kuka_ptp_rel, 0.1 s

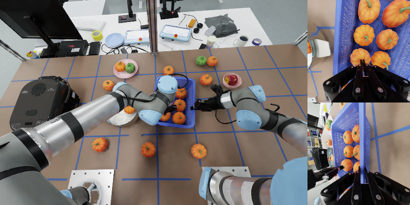R joints 66 -86 134 -125 -49 -19, 441 -229 104, 11 66 -74, -13 -73 -67, 14. L joints -123 -112 -101 -56 91 -34, 422 -56 99, 0 -1 -100, 1 -100 1, 5. Camera 158 -17 806, 43 3 -90, -2 -100 -5

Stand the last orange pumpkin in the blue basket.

R: GRIP(0.0)
L: PTP_REL {A1 0.00, A2 -0.09, A3 -0.06, A4 0.15, A5 0.00, A6 0.00}
L: GRIP(0.5)
